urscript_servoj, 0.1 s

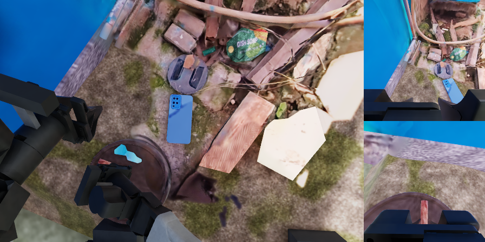R joints 67 155 127 -9 -1 -1, 265 313 108, 30 74 -60, 92 -38 0, 13. L joints 1 97 88 -36 14 13, 443 281 323, 69 -23 -68, -31 -95 0, 55. Camera 420 37 760, -1 9 -100, 0 -100 -9
servoj([1.1647, 2.6989, 2.2188, -0.1611, -0.0139, -0.0099]) # right
rq_move(210) # right
servoj([0.0119, 1.6870, 1.5396, -0.6349, 0.2356, 0.2252]) # left
rq_move(65) # left

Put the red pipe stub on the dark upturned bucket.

servoj([1.1648, 2.7017, 2.2229, -0.1687, -0.0182, -0.0100]) # right
rq_move(255) # right
